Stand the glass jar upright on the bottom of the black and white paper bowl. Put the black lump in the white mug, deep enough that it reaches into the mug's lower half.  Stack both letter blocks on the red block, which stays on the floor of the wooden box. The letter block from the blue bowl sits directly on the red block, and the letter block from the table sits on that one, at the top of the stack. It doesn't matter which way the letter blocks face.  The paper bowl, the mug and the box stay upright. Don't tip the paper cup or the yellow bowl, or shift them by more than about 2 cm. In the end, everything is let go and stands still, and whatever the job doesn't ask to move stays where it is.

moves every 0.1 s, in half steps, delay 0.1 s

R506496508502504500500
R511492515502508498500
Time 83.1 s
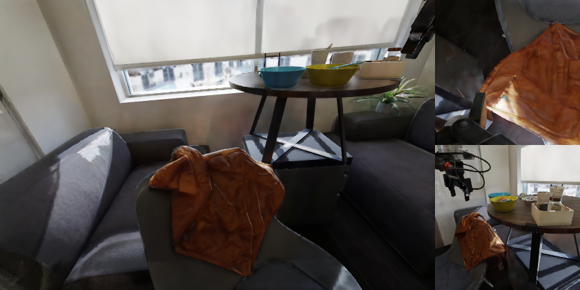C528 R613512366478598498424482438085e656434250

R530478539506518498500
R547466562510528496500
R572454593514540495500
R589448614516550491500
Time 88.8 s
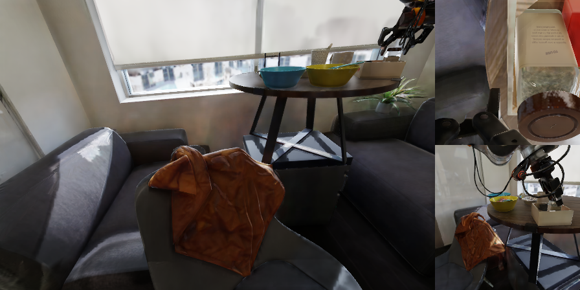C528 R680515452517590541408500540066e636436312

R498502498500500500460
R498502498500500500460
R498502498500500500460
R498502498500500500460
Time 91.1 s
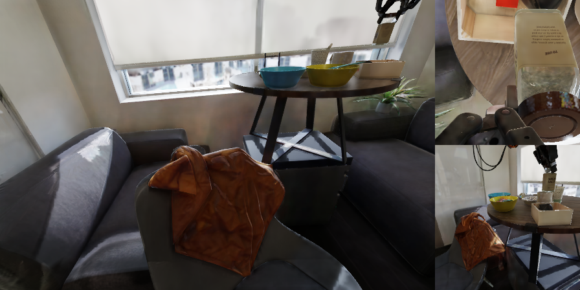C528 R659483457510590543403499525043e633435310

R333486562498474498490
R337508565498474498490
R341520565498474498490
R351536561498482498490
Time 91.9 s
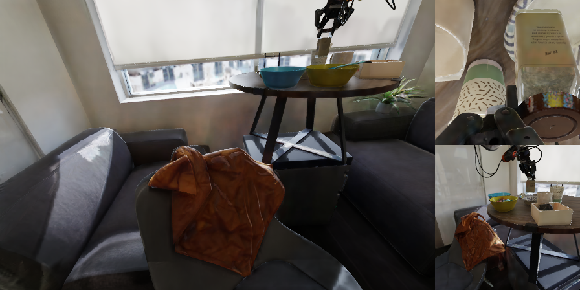C528 R609496470501590543400499503043e622443322

R448524540502508498490
R475510531504508498490
R491502524504506498490
R501492518504506498490
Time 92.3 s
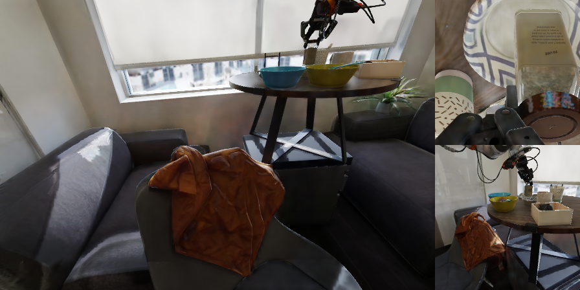C528 R602503473501591542400499504043e619447326

R505486514504506498490
R505482514504506498490
R505482512504506498490
R505482512504506498490
R505482512504506498490
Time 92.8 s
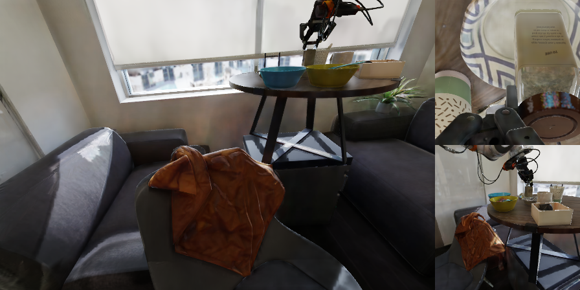C528 R602503474501590543400499504043e618447326

R506484510
R504488508
R504496506
R502500504
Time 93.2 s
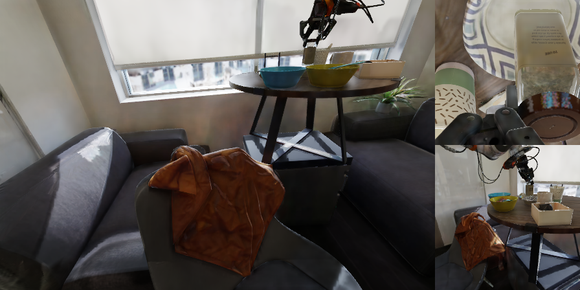C528 R603501475503590544400500506043e618447327

hold
hold
hold
R500500496
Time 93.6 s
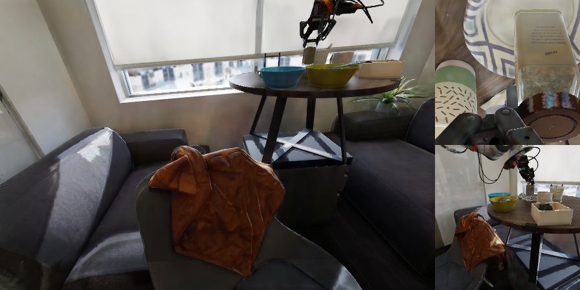C528 R603501476503589545400500506043e618448327

R500500494
R500500494
R500500494
R498498496
R498498496
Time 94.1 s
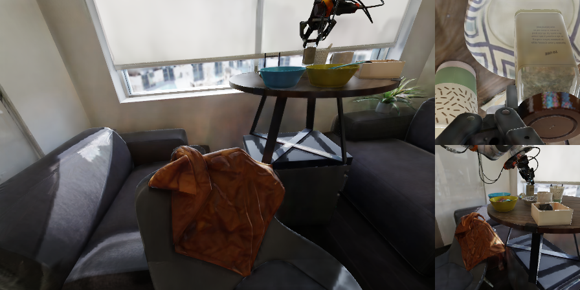C528 R603501476503590544400500506043e618448327

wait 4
R502504508
R503508520
R503528528
R502548536
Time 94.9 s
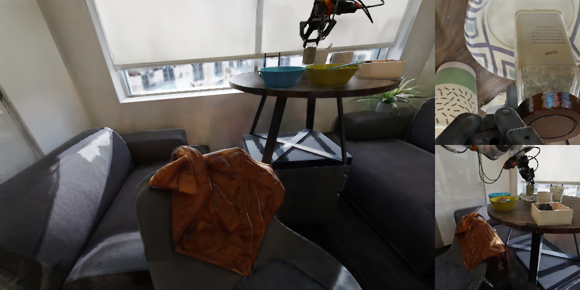C528 R604502476503590544400500507043e618449328

R498562534
R497566530
R493554526
R493542520
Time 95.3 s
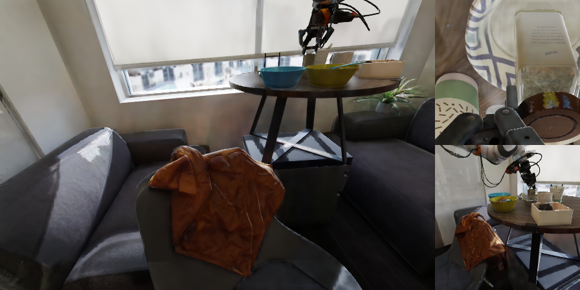C528 R604510478504591542400502507043e618451331

R493528514
R494522510504498504490
R496514508504498504490
R496512508504498504490
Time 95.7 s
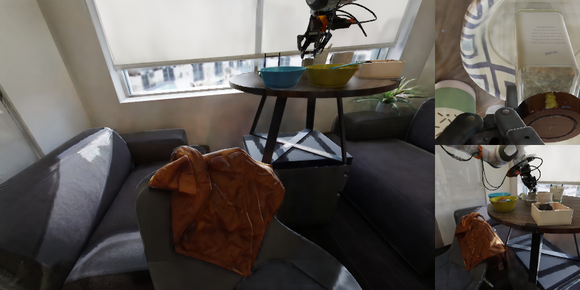C528 R604513479505591542400502507043e617452332

R494510510504498504490
R494510508504498504490
R494510508504498504490
R496508508
R498506504
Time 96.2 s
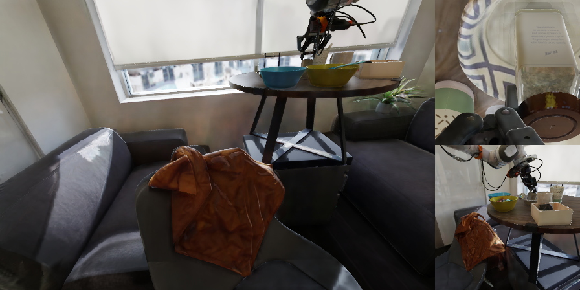C528 R604514480503590543400500507043e618453332

hold
hold
hold
hold
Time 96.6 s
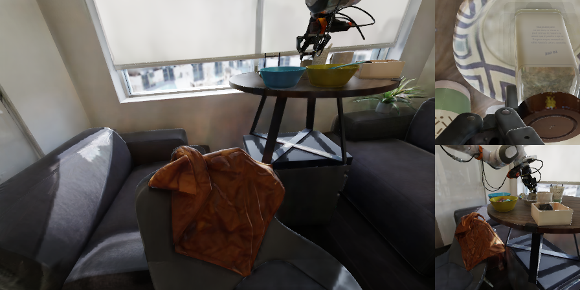C528 R603514480502590544400500506043e618453332

hold
R500500500500500500525
R500500500500500500525
R500500500500500500525
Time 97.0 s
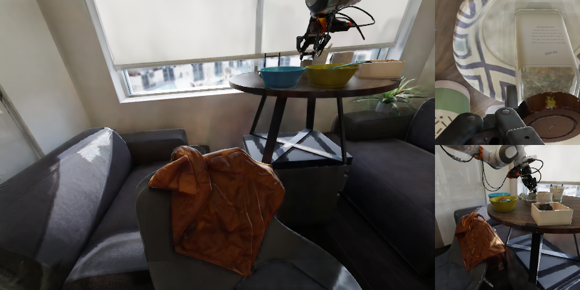C528 R603514480502590544400500506050e618453332

R502502498500500500518
R502502498500500500509
hold
hold
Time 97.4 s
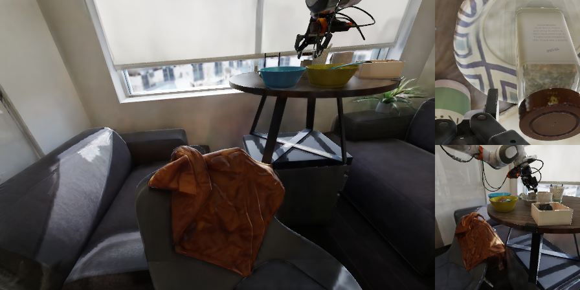C528 R604515480502590544400500506069e618452332

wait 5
R498488494
R499478488
R499452476498502500500
R500432462496502502500
R528428449490508506486
R555430438484512509486
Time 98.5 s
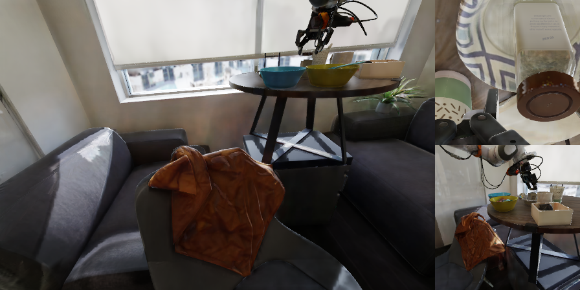C528 R604507478501590544400498506065e619450330

R603450437477516513489
R637470438473518517500
R661494443473520521500
R669510448471520521500
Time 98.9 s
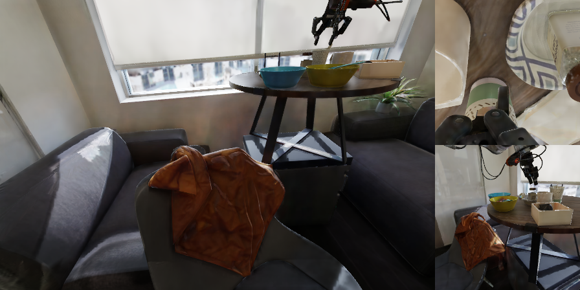C528 R622501470497594534402492516054e625446327

R664524452471520521500
R658534455471520521500
R642538464473518521500
R629544474475518519500
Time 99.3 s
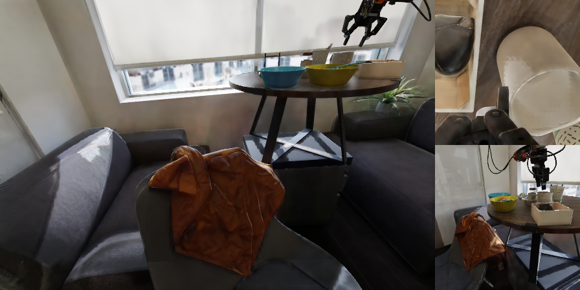C528 R649505461489597522406483528054e634447328

R605544485479514515500
R586542492481512511500
R558530501486508507500
R540520504490506504500
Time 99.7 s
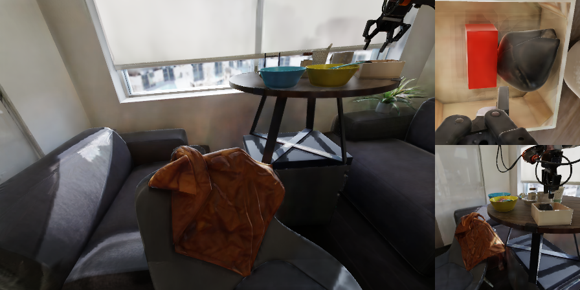C528 R664511457483597515409478536054e640450331

R520510507492502502500
R508504506494502500500
R504500506
R504500506
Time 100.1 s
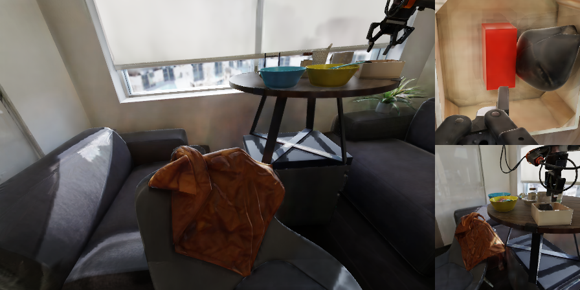C528 R666513457482597513410478537054e642452333

R504500504
R504502504
R506500506
R506498506
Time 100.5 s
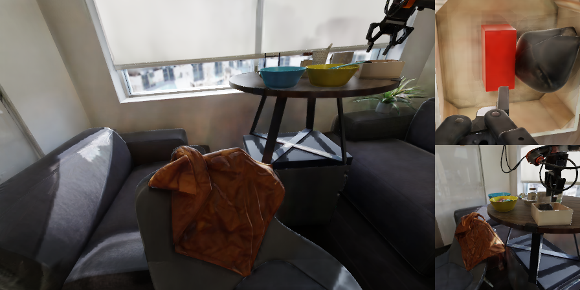C528 R666513457482598512410479537054e642453334

R504496506
R502496502
hold
hold
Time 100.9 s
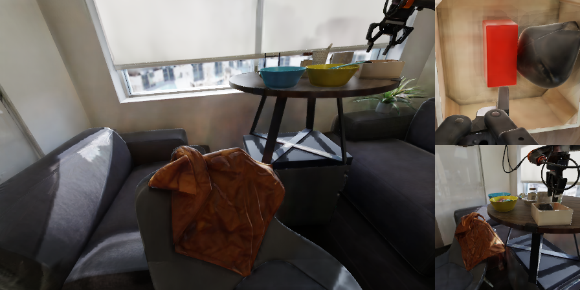C528 R667513458482598512410479538054e643455335

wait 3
R496506494
R492512492
R483530485
R475546481
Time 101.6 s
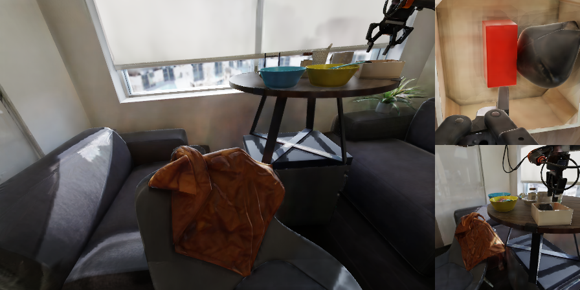C528 R667514458482598511410479539054e642455335

R473556485
R477556485
R486540493
R498524504
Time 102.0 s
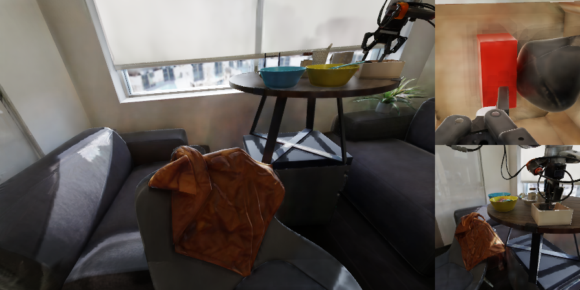C528 R664523458482598510410480539054e641454335

R503508512
R507506520
R507500520
R505494516
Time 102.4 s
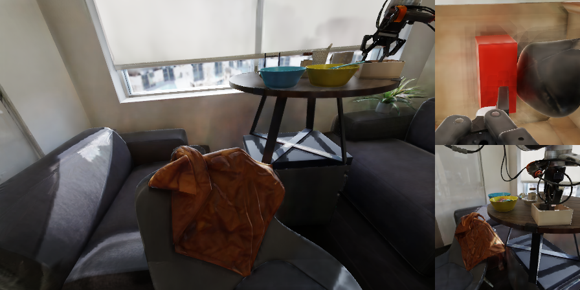C528 R664523458483598511410480539054e641455335

R501494512
R498496508
R498498506
R496500504
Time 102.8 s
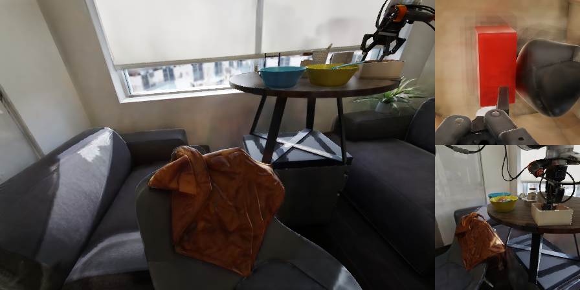C528 R665522459483598512410480539054e641455336

R498502504
R498502504
R498502504
R498500502
